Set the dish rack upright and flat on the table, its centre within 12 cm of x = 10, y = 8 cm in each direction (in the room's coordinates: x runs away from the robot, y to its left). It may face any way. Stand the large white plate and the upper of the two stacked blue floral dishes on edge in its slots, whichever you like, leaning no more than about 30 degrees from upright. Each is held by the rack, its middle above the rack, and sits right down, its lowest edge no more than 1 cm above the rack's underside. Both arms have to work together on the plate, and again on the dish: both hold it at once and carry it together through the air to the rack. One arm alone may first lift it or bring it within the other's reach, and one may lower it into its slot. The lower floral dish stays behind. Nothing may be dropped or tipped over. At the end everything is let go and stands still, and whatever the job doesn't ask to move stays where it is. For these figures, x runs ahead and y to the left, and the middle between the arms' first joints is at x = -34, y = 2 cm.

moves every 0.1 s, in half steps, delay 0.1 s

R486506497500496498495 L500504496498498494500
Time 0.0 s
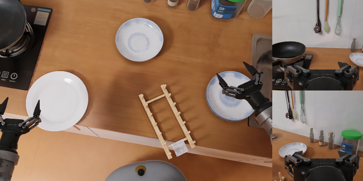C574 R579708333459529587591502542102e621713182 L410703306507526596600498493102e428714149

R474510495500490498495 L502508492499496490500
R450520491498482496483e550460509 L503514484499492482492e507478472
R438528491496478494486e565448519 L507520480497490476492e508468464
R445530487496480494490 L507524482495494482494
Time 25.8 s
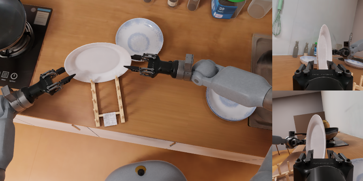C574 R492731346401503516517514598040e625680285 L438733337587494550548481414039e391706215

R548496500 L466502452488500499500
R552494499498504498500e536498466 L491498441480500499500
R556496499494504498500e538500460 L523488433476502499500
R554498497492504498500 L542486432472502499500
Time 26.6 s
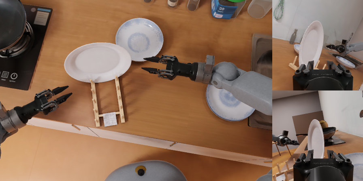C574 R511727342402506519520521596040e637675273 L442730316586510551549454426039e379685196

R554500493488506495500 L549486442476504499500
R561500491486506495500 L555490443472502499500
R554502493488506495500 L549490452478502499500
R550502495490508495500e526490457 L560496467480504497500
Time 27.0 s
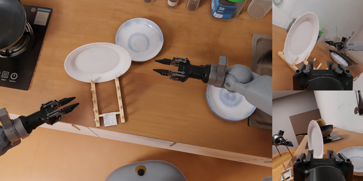C574 R521726340403509521523528593040e643671266 L451729307586518548549442435039e376673192

R553502491488508495500e528490455 L571502482478502497500
R554500493490506497500 L571498486482502497500
R552500493490506497500 L573498492484502497500
R552502495488506495500 L576502498482502499500
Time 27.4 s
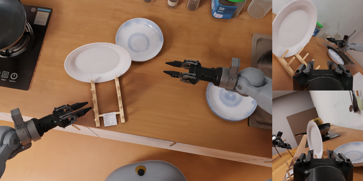C574 R529725337403512522525534591040e647669259 L462730306586523546549434443039e376673192

R554502493488506495500 L582500500484502497500
R536502500494506496500 L552494499492502498500e510540503
R536502498492506496500 L550498497490502497496
R544502492490506495500 L562504503484500499500
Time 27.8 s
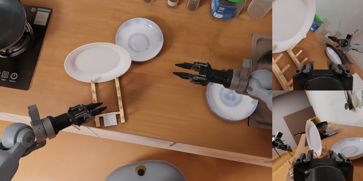C574 R536723335404515523527539588040e650665253 L473731306586528543549429449038e378681193

R556500495490508495500 L580498500482502497500
R536504498492506498500 L552496499490502497500
R536504496492504498500 L550498501492502498500e505518524
R546504492490504495500 L564506503486502499500e508526536
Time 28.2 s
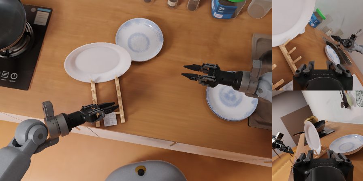C574 R544722333404517524529543585040e652662247 L485732308586531541548424457036e381689197

R558502495488508495500 L580502498482502497500
R538504500492506498500 L552498497490502497500
R536504498492504496500 L550498497490502497500
R546502494490506495500 L562504503486500499500e512522545
